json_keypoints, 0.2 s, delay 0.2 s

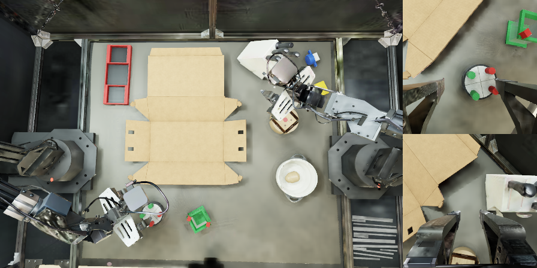R 216 -159 127, 43 49 -76, 79 -61 4, 28. L -134 198 96, 7 -38 -92, -77 -61 19, 65. Camera 4 4 860, 10 3 -99, 2 -100 -3
{"right": {"points": [165.3, -217.5, 218.6, 197.4, -143.9, 126.3, 235.5, -173.6, 128.4]}, "left": {"points": [-142.7, 243.2, 206.6, -166.9, 172.2, 103.7, -100.9, 223.8, 87.9]}}

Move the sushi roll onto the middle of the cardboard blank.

{"right": {"points": [165.0, -218.2, 206.1, 197.8, -143.3, 115.0, 235.4, -173.2, 116.6]}, "left": {"points": [-183.2, 238.5, 205.2, -188.5, 173.8, 95.7, -129.5, 234.9, 89.8]}}
